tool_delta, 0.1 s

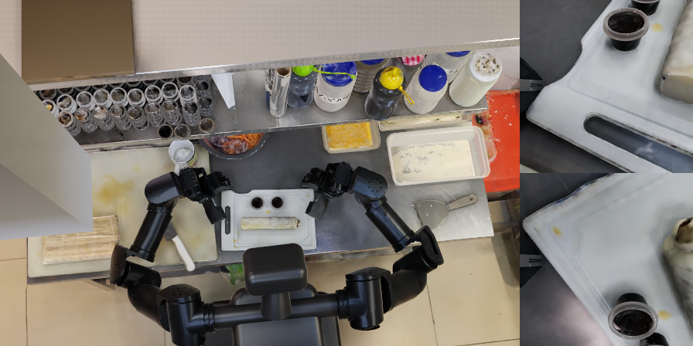R 150 2061 541, -43 88 19, -81 -47 36, 0. L -104 2061 533, 49 85 21, -78 53 -33, 0. Camera 2076, 0 96 27, 100 0 0

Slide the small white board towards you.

R512492498500501498500 L514507497500500498500
